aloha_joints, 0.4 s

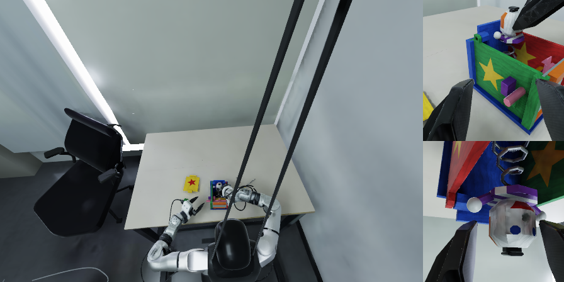R joints -91 -44 72 -3 -56 -31 50, 366 -3 141, 65 28 -71, -42 91 -2, 44. L joints -14 80 -36 -10 -69 -22 -23, 294 127 130, 65 -75 -12, -76 -65 3, 48. Camera -77 75 1094, 65 -4 -76, -9 -100 -2
[-0.240, 1.395, -0.635, -0.173, -1.196, -0.381, -0.407, 0.58, -1.582, -0.770, 1.251, -0.045, -0.978, -0.536, 0.869, 0.54]

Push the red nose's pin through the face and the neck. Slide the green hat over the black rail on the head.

[-0.060, 1.721, -0.601, -0.249, -1.423, -0.284, -0.221, 0.57, -1.541, -0.958, 1.142, -0.240, -0.841, -0.492, 0.874, 0.53]
